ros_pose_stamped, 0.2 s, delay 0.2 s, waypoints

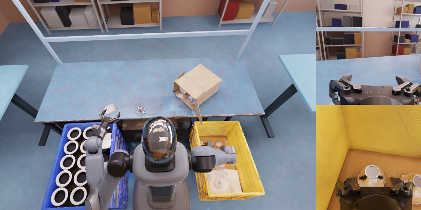R 349 -428 -387, 56 14 -82, 17 -98 -5, 86. L 421 330 250, 94 -26 -23, -27 -96 -1, 103. Camera -197 -2 1298, 53 0 -85, -3 -100 -2
right_pose: {position: {x: 0.3488, y: -0.4278, z: -0.3868}, orientation: {x: -0.950, y: -0.075, z: -0.298, w: 0.048}}
right_gripper: {position: 0.0859}
left_pose: {position: {x: 0.4207, y: 0.3299, z: 0.2496}, orientation: {x: 0.776, y: -0.108, z: 0.616, w: 0.081}}
left_gripper: {position: 0.1032}

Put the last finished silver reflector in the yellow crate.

right_pose: {position: {x: 0.3356, y: -0.4315, z: -0.3384}, orientation: {x: -0.951, y: -0.075, z: -0.295, w: 0.049}}
right_gripper: {position: 0.0858}
